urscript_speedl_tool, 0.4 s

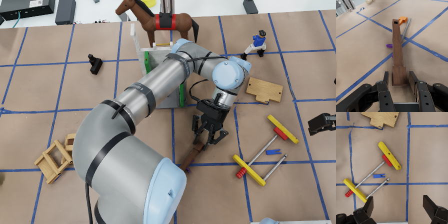R 404 582 189, 0 100 0, 100 0 2, 87. L 78 771 208, -39 61 -69, -76 21 62, 39. Camera 791, -5 91 40, 100 5 0

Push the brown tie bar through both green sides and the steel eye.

speedl(in_tool([0.000, 0.000, 0.000, 0.00, 0.00, 0.00]), a=5) # right
rq_move(0) # right
speedl(in_tool([0.001, 0.000, -0.001, 0.00, 0.00, 0.00]), a=5) # left
rq_move(140) # left
